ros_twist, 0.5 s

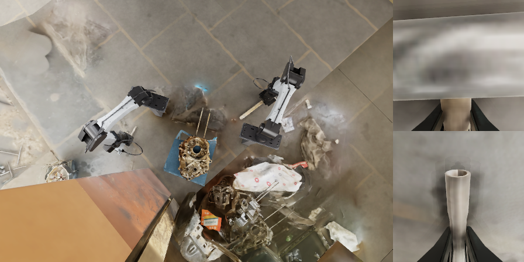R 230 -447 16, -11 2 -99, -15 -99 -1, 15. L -310 345 17, 1 0 -100, 56 83 0, 22. Camera 217 33 1542, -12 -4 -99, -32 95 0

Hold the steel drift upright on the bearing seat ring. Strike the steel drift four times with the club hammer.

right_twist: {linear: {x: 0.003, y: 0.038, z: 0.129}, angular: {x: 0.15, y: -0.16, z: 0.09}}
right_gripper: {position: 0.000}
left_twist: {linear: {x: 0.091, y: 0.137, z: 0.158}, angular: {x: -0.10, y: -0.23, z: 0.17}}
left_gripper: {position: 0.000}
